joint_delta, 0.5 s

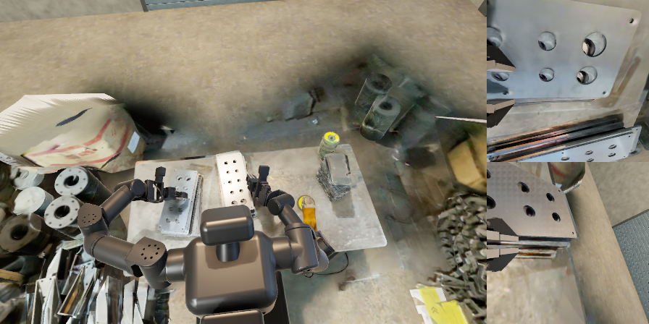R joints -5 -24 24 -104 -57 28 -26, 508 -117 59, 80 27 -54, 7 -93 -36, 9. L joints -71 63 -93 -86 112 47 -6, 431 242 62, 15 -60 -79, -17 -80 58, 36. Camera -185 -43 1363, 52 -3 -85, -10 -99 -2

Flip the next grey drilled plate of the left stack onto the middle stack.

R563423417323383568426519 L477525502529475534444502
